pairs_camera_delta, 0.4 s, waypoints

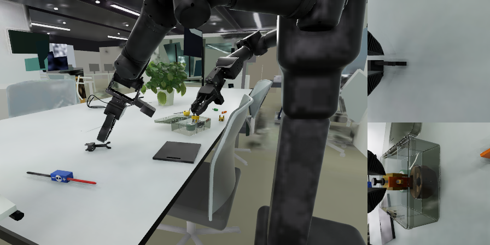R 56 -51 955, -53 77 -36, 73 20 -65, 17. L -293 55 738, -47 85 21, 6 27 -96, 22. Camera 297, -1 -96 -28

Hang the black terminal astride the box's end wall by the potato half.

R: position x=+14 y=-21 z=+9 rotation rx=+0.0 ry=-0.2 rz=-0.1 grip=-1 | L: position x=+0 y=+0 z=+0 grip=+1
